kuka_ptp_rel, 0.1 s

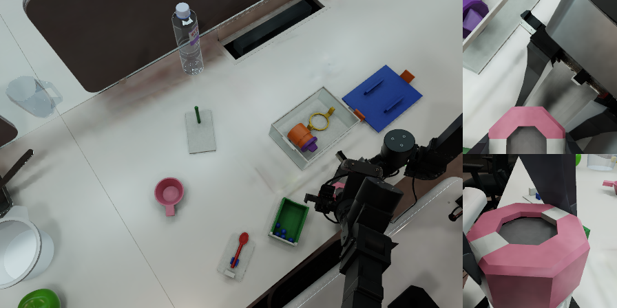R joints 30 115 20 79 -54 -16, 208 -15 40, 5 98 -17, 100 -5 1, 46. L joints -61 83 53 -22 -9 -7, 205 -7 98, 38 -44 -81, -76 -64 -1, 50. Camera 206 291 772, 30 -21 -93, -57 -82 0

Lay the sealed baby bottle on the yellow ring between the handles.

R: PTP_REL {A1 -0.01, A2 0.00, A3 0.01, A4 0.00, A5 0.00, A6 0.07}
R: GRIP(32.0)
L: PTP_REL {A1 0.01, A2 -0.06, A3 0.01, A4 -0.06, A5 0.03, A6 0.03}
L: GRIP(36.4)
